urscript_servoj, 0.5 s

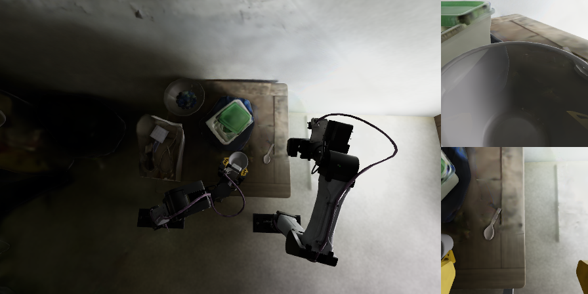R joints -13 78 97 -83 -6 -10, 280 -304 303, 46 0 -89, -1 -100 0, 94. L joints -66 121 29 75 -36 -8, 254 -73 41, 85 -47 -23, -49 -87 -2, 73. Camera 59 -27 1050, 26 3 -96, 4 -100 -2
servoj([-0.2188, 1.3568, 1.6989, -1.4409, -0.0962, -0.1829]) # right
rq_move(0) # right
servoj([-1.1568, 2.1075, 0.5096, 1.3168, -0.6308, -0.1437]) # left
rq_move(58) # left

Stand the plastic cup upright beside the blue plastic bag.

servoj([-1.1574, 2.1475, 0.5223, 1.3553, -0.6214, -0.1477]) # left
rq_move(2) # left
